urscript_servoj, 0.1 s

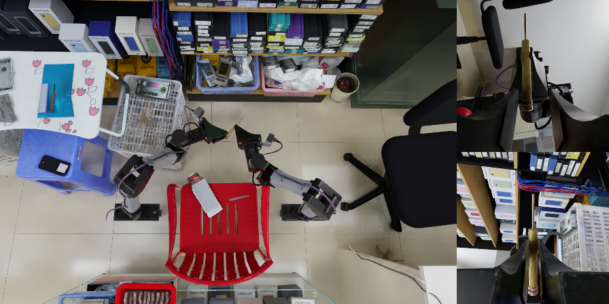R joints 54 94 46 48 44 83, 347 -72 670, 98 19 0, 3 -12 -99, 10. L joints -39 113 59 65 31 -95, 323 -17 671, 33 -93 16, -5 15 99, 37. Camera -16 -5 1738, 23 -2 -97, 0 -100 2
servoj([0.9505, 1.6354, 0.8052, 0.8385, 0.7638, 1.4412]) # right
rq_move(225) # right
servoj([-0.6836, 1.9745, 1.0311, 1.1291, 0.5416, -1.6641]) # left
rq_move(145) # left

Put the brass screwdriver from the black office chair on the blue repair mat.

rq_move(255) # right
servoj([-0.7017, 1.9954, 1.0674, 1.0770, 0.5030, -1.6658]) # left
rq_move(143) # left
